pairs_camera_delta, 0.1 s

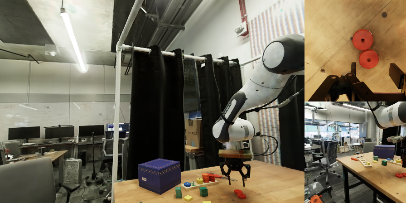R 424 412 747, 5 99 -15, -87 12 47, 54. Camera 369, -5 -99 14

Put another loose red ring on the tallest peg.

position x=+2 y=+4 z=-4 rotation rx=+0.2 ry=-5.8 rz=+1.2 grip=-1
